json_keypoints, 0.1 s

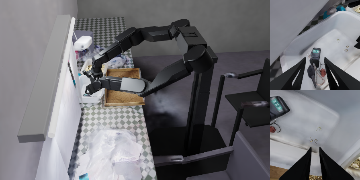R 587 -262 54, 7 1 -100, 25 -97 0, 21. L 641 -124 68, 58 -44 -68, -67 -74 -10, 51. Camera 503 1569 1216, -9 -82 -56, -99 11 0
{"right": {"points": [578.7, -264.0, 173.8, 581.6, -242.4, 53.9, 592.1, -282.4, 54.1]}, "left": {"points": [571.1, -70.9, 149.8, 617.1, -149.9, 64.3, 664.9, -97.3, 71.2]}}

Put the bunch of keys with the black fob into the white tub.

{"right": {"points": [572.4, -266.8, 216.1, 576.2, -244.4, 96.4, 586.9, -285.0, 96.5]}, "left": {"points": [569.2, -62.6, 179.6, 615.6, -142.4, 94.9, 663.5, -89.4, 101.7]}}
